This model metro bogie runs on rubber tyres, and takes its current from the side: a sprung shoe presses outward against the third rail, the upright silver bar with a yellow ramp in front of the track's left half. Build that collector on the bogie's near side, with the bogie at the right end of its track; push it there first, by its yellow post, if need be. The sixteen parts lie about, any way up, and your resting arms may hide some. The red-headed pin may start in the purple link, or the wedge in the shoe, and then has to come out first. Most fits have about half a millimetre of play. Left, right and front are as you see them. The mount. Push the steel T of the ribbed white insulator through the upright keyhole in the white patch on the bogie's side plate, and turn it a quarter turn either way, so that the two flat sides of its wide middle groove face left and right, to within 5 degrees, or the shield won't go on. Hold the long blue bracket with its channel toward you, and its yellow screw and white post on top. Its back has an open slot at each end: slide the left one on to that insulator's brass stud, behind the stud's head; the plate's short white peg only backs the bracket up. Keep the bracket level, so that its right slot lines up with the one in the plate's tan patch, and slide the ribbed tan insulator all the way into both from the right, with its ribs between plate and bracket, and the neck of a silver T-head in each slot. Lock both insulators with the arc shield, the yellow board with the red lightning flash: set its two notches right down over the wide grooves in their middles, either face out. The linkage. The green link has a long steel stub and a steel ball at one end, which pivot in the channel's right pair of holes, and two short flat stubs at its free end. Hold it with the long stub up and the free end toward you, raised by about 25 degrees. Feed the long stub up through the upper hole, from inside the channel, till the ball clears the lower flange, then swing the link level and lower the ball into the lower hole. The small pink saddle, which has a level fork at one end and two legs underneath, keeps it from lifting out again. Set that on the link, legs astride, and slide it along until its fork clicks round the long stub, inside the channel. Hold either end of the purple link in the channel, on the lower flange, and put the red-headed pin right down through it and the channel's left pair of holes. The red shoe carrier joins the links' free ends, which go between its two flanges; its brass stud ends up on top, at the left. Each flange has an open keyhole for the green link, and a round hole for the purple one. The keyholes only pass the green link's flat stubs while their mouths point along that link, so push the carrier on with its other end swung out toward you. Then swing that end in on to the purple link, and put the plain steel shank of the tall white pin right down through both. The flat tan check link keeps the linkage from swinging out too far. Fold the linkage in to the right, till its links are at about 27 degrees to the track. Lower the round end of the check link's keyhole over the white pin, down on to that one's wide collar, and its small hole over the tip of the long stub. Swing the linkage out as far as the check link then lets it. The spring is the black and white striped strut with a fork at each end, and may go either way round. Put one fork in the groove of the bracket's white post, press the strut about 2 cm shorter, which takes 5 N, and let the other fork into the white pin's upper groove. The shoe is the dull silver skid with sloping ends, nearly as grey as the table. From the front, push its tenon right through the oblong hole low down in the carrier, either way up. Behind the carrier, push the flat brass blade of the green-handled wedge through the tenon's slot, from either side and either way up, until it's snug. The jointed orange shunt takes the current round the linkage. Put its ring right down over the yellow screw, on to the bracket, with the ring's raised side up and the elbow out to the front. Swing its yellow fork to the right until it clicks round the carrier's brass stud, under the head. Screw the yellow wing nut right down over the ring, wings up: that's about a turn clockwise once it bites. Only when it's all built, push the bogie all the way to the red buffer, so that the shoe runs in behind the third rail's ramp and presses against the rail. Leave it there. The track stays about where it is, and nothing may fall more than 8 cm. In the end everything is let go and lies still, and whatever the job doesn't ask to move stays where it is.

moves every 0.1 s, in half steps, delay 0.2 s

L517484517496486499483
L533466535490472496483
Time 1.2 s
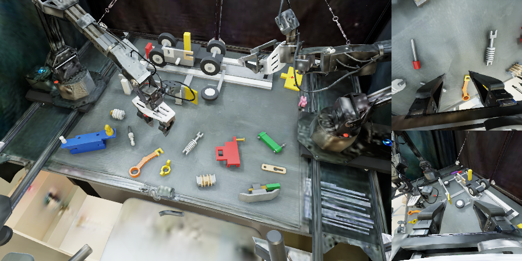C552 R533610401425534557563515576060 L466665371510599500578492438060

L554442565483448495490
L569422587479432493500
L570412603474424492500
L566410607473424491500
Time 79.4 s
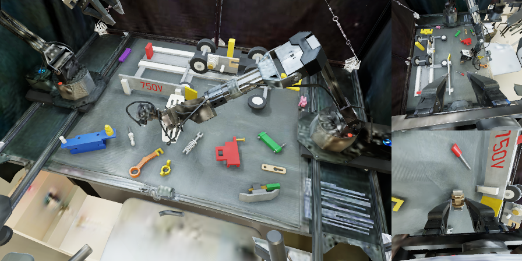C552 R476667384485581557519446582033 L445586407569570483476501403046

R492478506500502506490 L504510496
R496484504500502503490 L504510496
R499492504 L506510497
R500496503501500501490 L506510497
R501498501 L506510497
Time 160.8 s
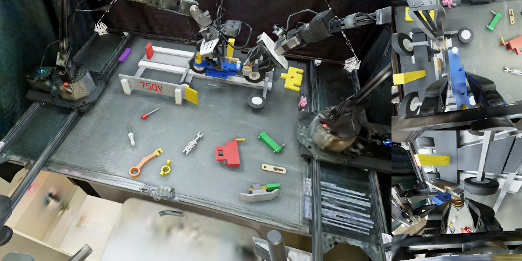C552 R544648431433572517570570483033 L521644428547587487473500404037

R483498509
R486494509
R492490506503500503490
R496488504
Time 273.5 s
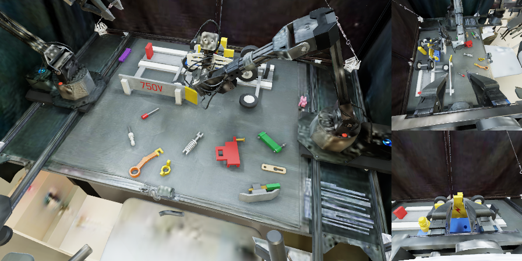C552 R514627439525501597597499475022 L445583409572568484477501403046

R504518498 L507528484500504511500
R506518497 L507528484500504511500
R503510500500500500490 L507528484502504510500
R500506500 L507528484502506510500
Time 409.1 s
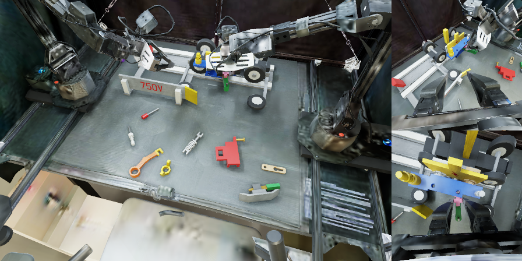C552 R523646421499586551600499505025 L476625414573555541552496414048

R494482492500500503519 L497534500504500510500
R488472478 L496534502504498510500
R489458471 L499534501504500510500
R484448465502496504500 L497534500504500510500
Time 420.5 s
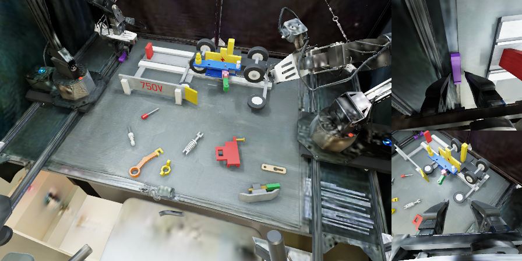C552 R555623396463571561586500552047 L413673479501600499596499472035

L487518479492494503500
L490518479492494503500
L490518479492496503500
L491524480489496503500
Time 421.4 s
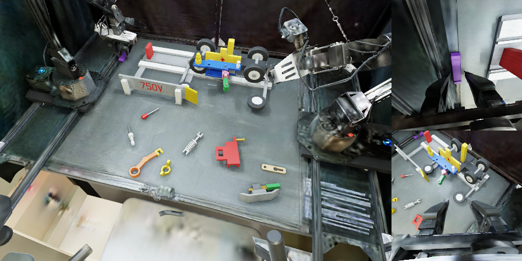C552 R555623396463571561586500552047 L413673479501600499596499472035

L495524485490496504500
L495524485490496504500
L494524483489496503500
L494524486492498503500
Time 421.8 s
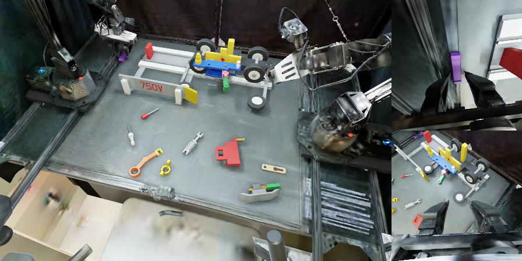C552 R555623396463571561586500552047 L413673479501600499596499472035

L494524483490498504500
L495524485490498504500
L494522483489496503500
L495522485490496502500
L495522485492496503500
L495524485492498503500
L494524486492498503473
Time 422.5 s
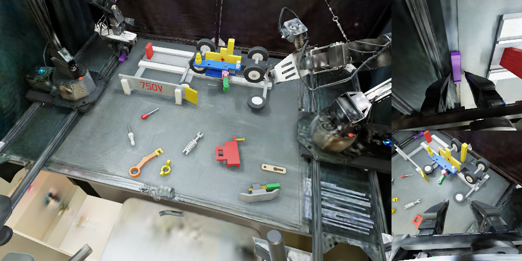C552 R555623396463571561586500552047 L413673479501600499596499472035

L493522485489496503473
L500522483490496502485
L500524480490498502489
L498524482489498503489
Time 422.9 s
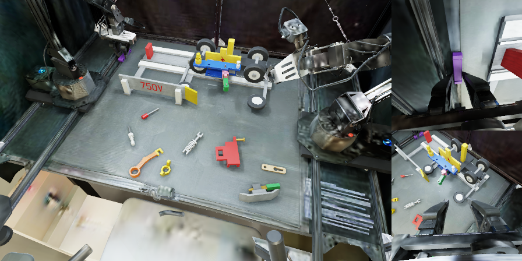C552 R555623396463571561586500552047 L412673479501600499596499473020

L498524482490500504489
L498524482490500504490
L500524483492498503490
L498524482490498502490
L497524483490498502490
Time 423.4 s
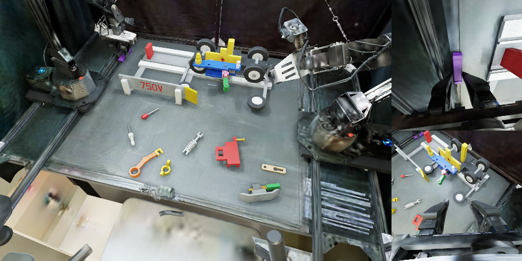C552 R555623396463571561586500552047 L412673479501600499596499472020

L497524483490498504490
L497524483490498504490
L497524483492498503490
L495524482489498503490
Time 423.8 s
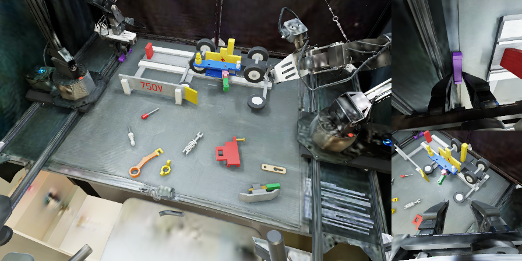C552 R555623396463571561586500552047 L413673479501600499596499472020

L497522483489496503490
L497524483490498504490
L497524483490498504490
L498524484492498503490
L497524483490498502490
L500490492494496500490
L501458499499498499490
L503424489
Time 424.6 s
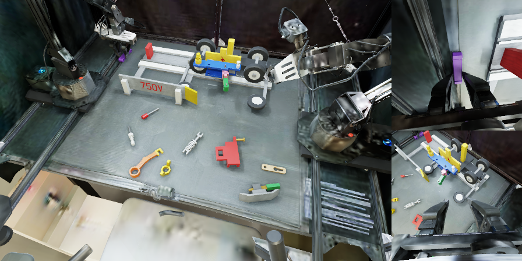C552 R555623396463571561586500552047 L412672479501600499596499472020

L504406476499498501490
R483492489508480488486 L499394452497500500490
R466486481516462474486 L494392436497502500490
R457482478522448466492 L505410436496510499490
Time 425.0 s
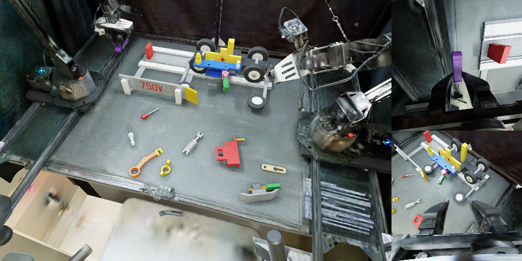C552 R554622396463571561584497554042 L412654476502600503596498472020

R457480481526444464500 L518432440493516496490
R459480483527444463500 L547466451491530492490
R457480481527444463500 L571488460491542489490
R456480480527444463500 L595504464493552485490
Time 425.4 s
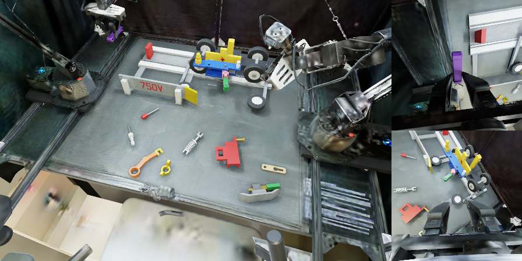C552 R547620393461571559557468576034 L414638466507600504593495463020

R456480480529444464500 L608510465494556483490
R454480478529444464500 L615514460495558482490
R454482478529444464500 L618516455495558479490
R454480478529444464500 L617514443497560477490
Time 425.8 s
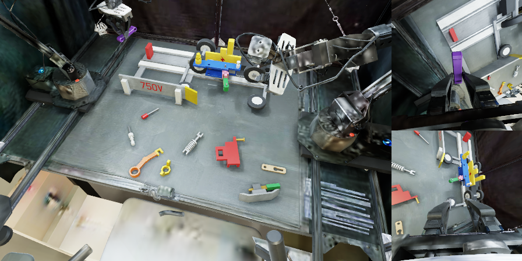C552 R539617390458570557515443581034 L431635460519598501573486433020

R454480478529444464500 L617514438497558477490
R453482477529444467500 L614514426498558479490
R453484474529444467500 L613514419498556479490
R453484474529444467500 L608512407498556479490
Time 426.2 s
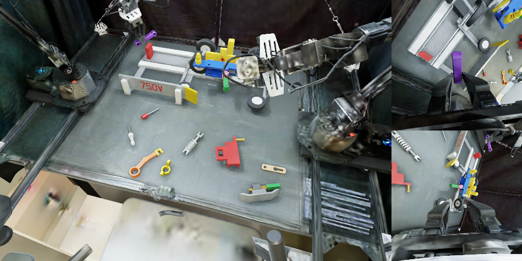C552 R531615386456570556471430565034 L450634450533594494540480410020

R453484474530444465500 L605510401498556479490
R451484473530444468500 L602510390498556476490
R453486471530444468500 L598512383498554476490
R453488469532444467500 L590510373499554475490
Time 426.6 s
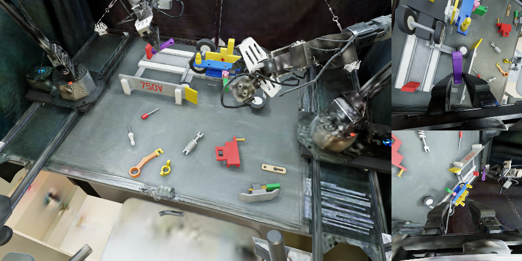C552 R522613382453570554431433528034 L469632431545587480495480402020

R453486469532444467500 L583510366501554476490
R452488466530444468500 L573510360501550476490
R454490467530446468500 L564510354501548476490
R452492466532444470500 L553512352501546476490
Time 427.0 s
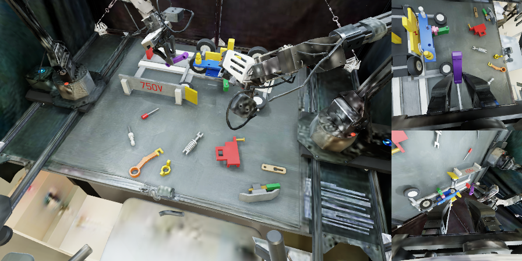C552 R514613378452570552415448492034 L481630411551580468463487408020

R452492463532444470500 L544514349501546476490
R452490463532444470500 L531518375500536483490
R454492462533444468500 L523520400500526489490
R455496471530450474500 L513532449499510499490
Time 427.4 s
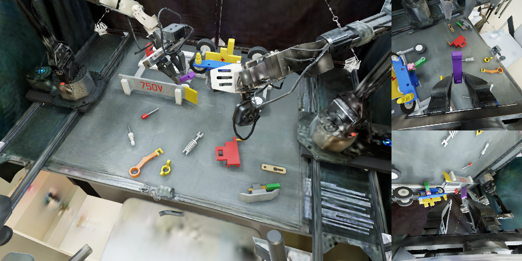C552 R506613372450571550416474452034 L487627386554571454436499423020

R459502483528456477500 L508540483499500507490
R466516501517472485500 L504540496497498511490
R475530518508488491500 L504540498497498511490
R488518522 L504534498497496509490
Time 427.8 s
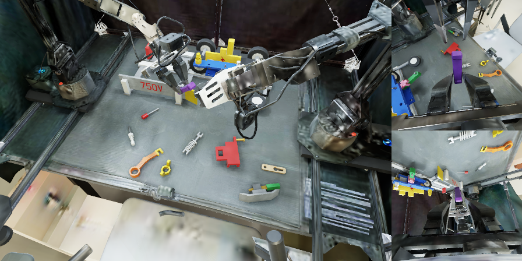C552 R498616368448571548431498428034 L488628380554569452431502427020

R498504520500502500500 L504534498497496509490
R504498510 L503534500497498509490
R506496508 L504534498497498509490
R506496503 L503534497499498510490
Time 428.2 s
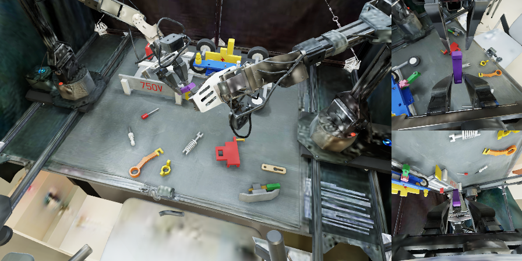C552 R496619371449571549431500427034 L489628380554569451431502427020

R507494504 L504536501499496510490
R506494506 L503536500499498510490
R507494504 L504534498497496509490
R507494504 L503534500499496510490
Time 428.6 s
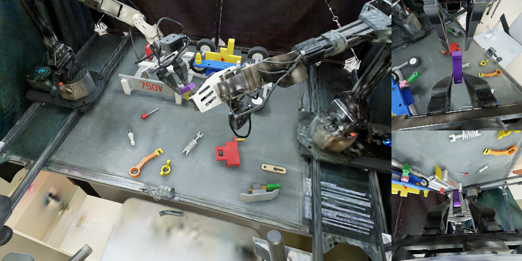C552 R496619371449571549431500427034 L489628380554569451431502428020

R507494504 L504534498497496511490
R507494504 L503536500499498510490
R507492504 L504534498497498509490
R507492504 L504534498497496509490
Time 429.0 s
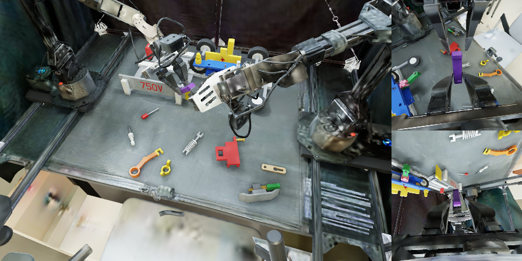C552 R496619371449571549431500427034 L488628380553569452431502427020

R507494504 L503534497497498509490
R507494504 L504534498497496509490
R507494504 L504534498499496510490
R496484510499500499500 L504534498499496510490
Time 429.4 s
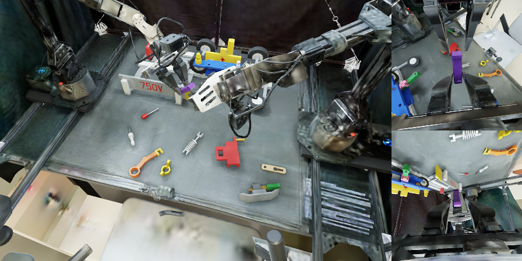C552 R496619371449571549431500427034 L489628380554569451431502427020

R485474519 L503536500499498510490
R477480525499502499500 L504532498497498509490
R475496523 L503534497496496510490
R481504517 L504534498497496509490
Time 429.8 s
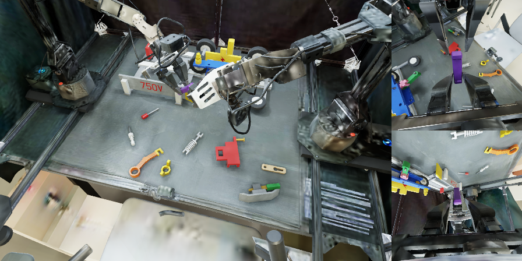C552 R494618374451572549431502427034 L489628380553569452431502427020

R488506513499500499500 L503536497499498510490
R493508507 L503536500499498510490
R494508506 L503534500497496509490
R496508504500500500500 L504534498497496509490
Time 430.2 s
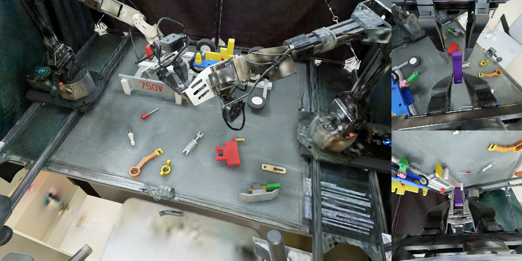C552 R492620376452573549431503427034 L489628380554569452431502427020

R499510507 L503536500499498510490
R494506503 L500536500497498511490
R494506503 L501536499499498510490
R496504502 L504534498497498509490
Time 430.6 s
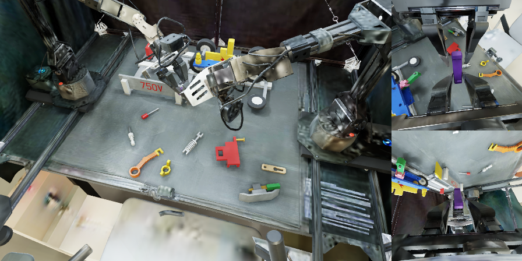C552 R491621377452573548432503427034 L488628380553569451431502427020

L506534500497496509490
R497496500 L503536500499496510490
R497494503 L504534501499496510490
R499494501 L503534500499496510490
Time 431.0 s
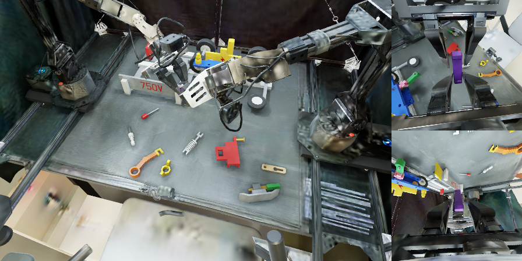C552 R491622377452573549432504427034 L489628380554569451431502428020

R499496501 L503534497496498510490
R499496501 L504534498497498509490
R497494500 L504534501497496509490
R497494500 L504534498499496510490
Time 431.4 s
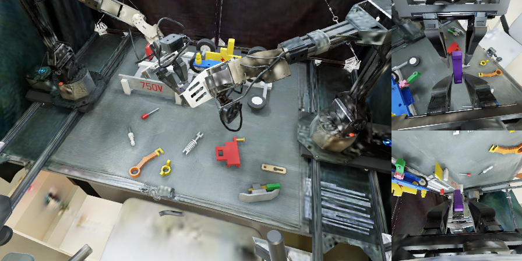C552 R491622377452573549432504427034 L488628380553569451431502428020

R499494501 L503534500499496510490
R497494500 L504536498499498510490
R499496501 L506532500497496509490
R499494501 L504534498497496509490
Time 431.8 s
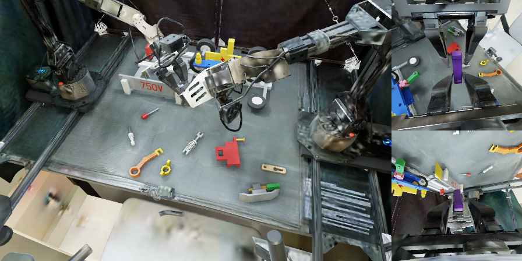C552 R491622377452573549432504427034 L488628380553569452431502427020

R499496501 L504534498497496509490
R499496501 L501534499496498510490
R499496501 L503534500499498510490
R499494499 L501536499499498510490
R497494500 L503536500499496510490
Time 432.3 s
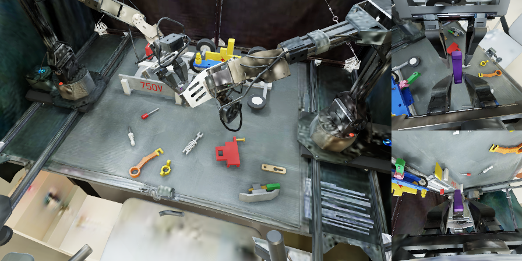C552 R491622377452573549432504427034 L488628380553569451431502428020

R499496499 L504534498497496509490
L504534498497496509490
L504534501497496509490
L503534500499496510490
